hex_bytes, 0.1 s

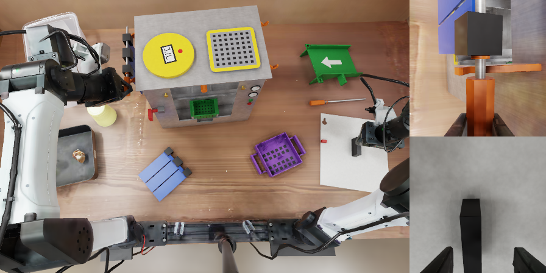R 505 728 205, 3 100 2, 99 -2 -17, 39. L -204 534 291, 40 82 41, 89 -46 5, 15. Camera 783, -1 96 30, 100 1 0

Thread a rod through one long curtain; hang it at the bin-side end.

80280682780880180099B7F97FE80A800800800FFF
